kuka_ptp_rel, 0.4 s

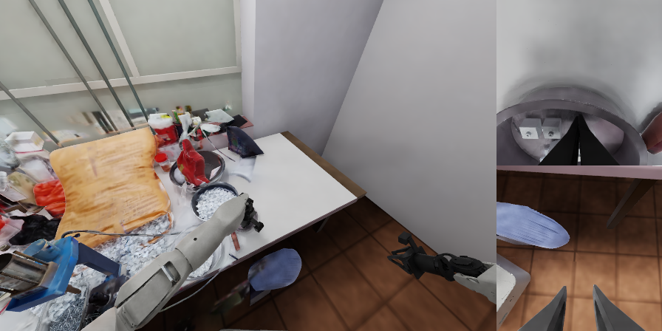R joints 13 -92 38 98 -67 -5 12, 400 -533 110, 47 27 -84, 50 -86 1, 30. L joints 30 21 -50 -72 -55 -5 78, 578 86 17, 2 -2 -100, -76 65 -3, 1. Torso joints -304. Base. Camera 159 58 833, 74 2 -67, 2 -100 -1

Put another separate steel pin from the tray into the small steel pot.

R: GRIP(30.1)
L: PTP_REL {A1 0.00, A2 -0.23, A3 0.00, A4 0.02, A5 -0.10, A6 0.00, A7 -0.05}
L: GRIP(0.0)
